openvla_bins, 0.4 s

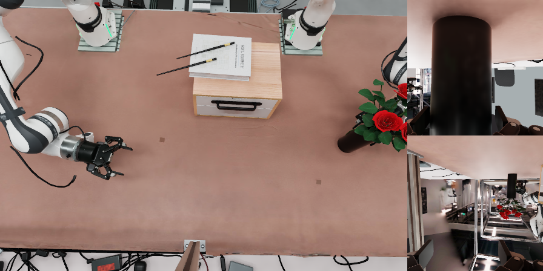R -264 92 853, 97 23 -7, 24 -92 31, 89. L 639 5 984, -78 63 -4, 62 75 -24, 89. Camera 1045, 1 -32 -95

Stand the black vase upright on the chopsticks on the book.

128 128 128 128 128 128 255 128 128 128 128 128 128 255
